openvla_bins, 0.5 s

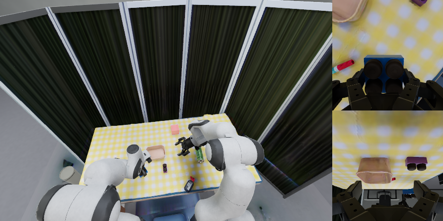R 88 317 1117, -77 53 36, 16 71 -69, 85. L -181 446 1022, 2 69 72, 62 55 -56, 62. Camera 1138, -3 -70 -72

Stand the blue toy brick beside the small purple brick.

128 128 129 128 128 128 255 177 117 144 129 175 175 151
